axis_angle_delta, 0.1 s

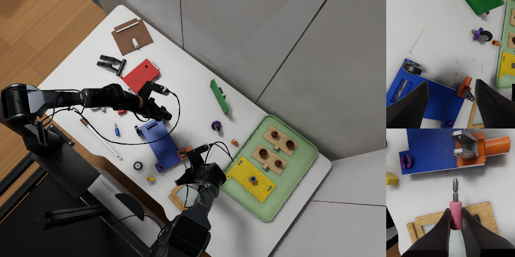R 251 -178 61, -16 34 -93, 87 -39 -30, 13. L 347 27 159, 33 -45 -83, 15 -84 51, 57. Camera 204 -239 1191, 16 14 -98, 64 -77 0

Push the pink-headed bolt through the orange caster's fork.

right position: 0.7 0.7 -0.4; rotation: -0.20 -0.67 0.72 0.8; gripper: 0.0
left position: 2.3 1.9 0.5; rotation: 0.46 -0.84 -0.28 12.8; gripper: 5.8
